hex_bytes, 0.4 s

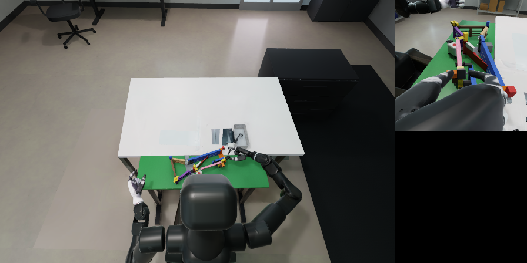R 206 1118 561, -88 39 -26, -28 -1 96, 23, tips 2 91 166, 2 134 185, -10 96 122, -27 101 119, -48 106 117. L -322 1081 434, 46 -41 79, -86 3 51, 53, tips -5 91 166, -4 160 173, 7 110 114, 24 113 115, 42 111 114. Camera 1249, 1 83 56, 100 -1 0

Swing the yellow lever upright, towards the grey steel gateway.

7C0800876800800800B0A800800800800800800800800800800800800800800800800800800800800800678800800800800800800800800800800800800800800800
